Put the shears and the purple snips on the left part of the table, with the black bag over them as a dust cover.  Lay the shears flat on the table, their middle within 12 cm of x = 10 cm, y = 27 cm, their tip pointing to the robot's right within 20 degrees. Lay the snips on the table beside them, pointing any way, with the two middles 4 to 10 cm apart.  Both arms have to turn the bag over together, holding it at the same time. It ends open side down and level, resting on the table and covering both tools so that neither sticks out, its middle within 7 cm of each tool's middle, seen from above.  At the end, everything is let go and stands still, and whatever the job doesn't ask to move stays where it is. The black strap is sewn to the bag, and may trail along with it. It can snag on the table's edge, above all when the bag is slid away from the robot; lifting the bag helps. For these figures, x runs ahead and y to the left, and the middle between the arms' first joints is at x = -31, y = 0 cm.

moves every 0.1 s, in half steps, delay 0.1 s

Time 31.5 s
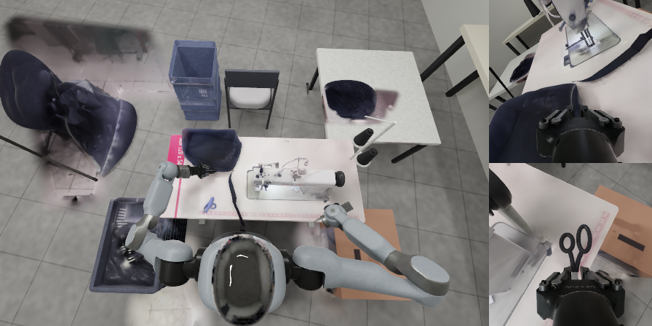C569 R628822301530594516547500412019e646696229 L468831366581555522491549413013e394773261

R438498500498478502490
R421498497498472504490
R419498497498470504490
R421498495496468502490
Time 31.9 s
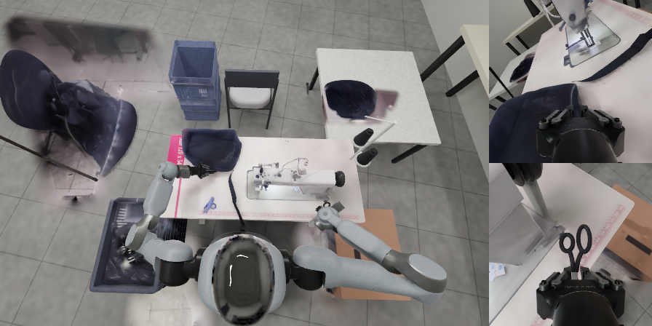C569 R616821301526594520561500420019e647699231 L468831366581555522491549413013e394773261

R438498498498474502490
R446500499498472502490
R445500497496466502490
R439500496494462503490
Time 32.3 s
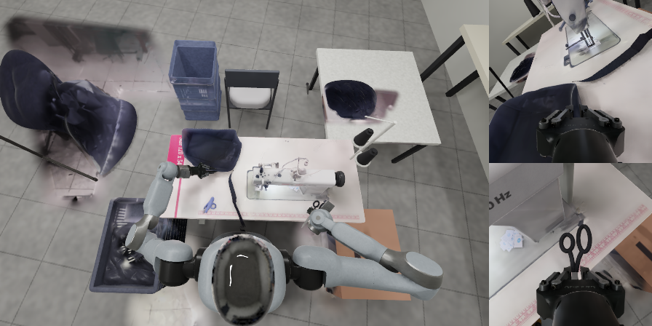C569 R603821301521595524576499435019e647702232 L468831366581555522491549413013e394773261

R441498495496460502490
R442500497496460502490
R443500495496462502490
R443500497496462502490
